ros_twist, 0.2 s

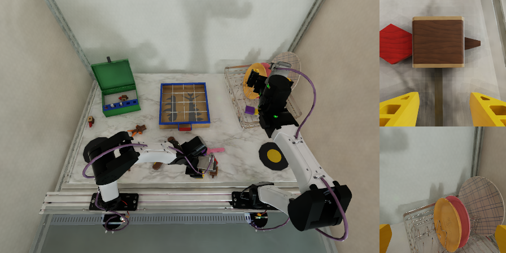R 398 -322 361, 94 -31 -12, -31 -95 -5, 93. L 138 -81 21, -10 -53 -84, -98 17 0, 45. Camera -116 -2 854, 51 -2 -86, -1 -100 2

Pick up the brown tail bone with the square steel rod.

right_twist: {linear: {x: 0.000, y: 0.000, z: 0.000}, angular: {x: 0.00, y: 0.00, z: 0.00}}
right_gripper: {position: 0.093}
left_twist: {linear: {x: -0.002, y: -0.013, z: -0.029}, angular: {x: -0.01, y: -0.03, z: -0.03}}
left_gripper: {position: 0.046}
